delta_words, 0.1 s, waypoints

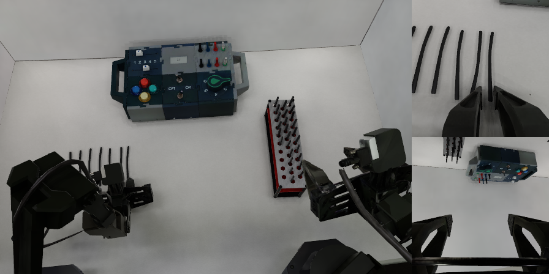R 188 545 218, -30 57 77, -95 -6 -32, 71. L -236 916 308, -12 67 74, 99 0 17, 13. Camera 931, -2 90 43, 100 2 0

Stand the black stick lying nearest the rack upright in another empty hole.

R up 1 tipaway 0 L right 2 down 3 away 1 tipnear 1 open 1
